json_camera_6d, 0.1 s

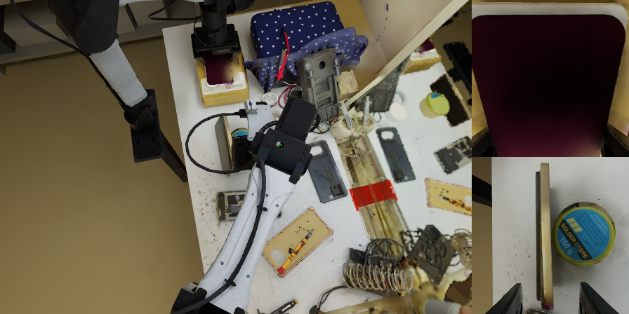R 15 -21 641, -36 -13 93, 93 -11 34, 39. L -51 -270 774, -1 29 96, 99 -14 5, 73. Camera 743, 0 -28 -96
{"right": {"position": [0.015, -0.021, 0.641], "rotation": [-0.052, -0.985, -0.162, 0.933, -0.105, 0.343], "gripper": 0.039}, "left": {"position": [-0.051, -0.270, 0.774], "rotation": [-0.150, -0.945, 0.289, 0.989, -0.140, 0.055], "gripper": 0.073}}

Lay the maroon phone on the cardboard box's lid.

{"right": {"position": [0.013, -0.020, 0.642], "rotation": [-0.050, -0.986, -0.159, 0.928, -0.105, 0.358], "gripper": 0.040}, "left": {"position": [-0.056, -0.265, 0.774], "rotation": [-0.153, -0.944, 0.292, 0.988, -0.143, 0.057], "gripper": 0.058}}
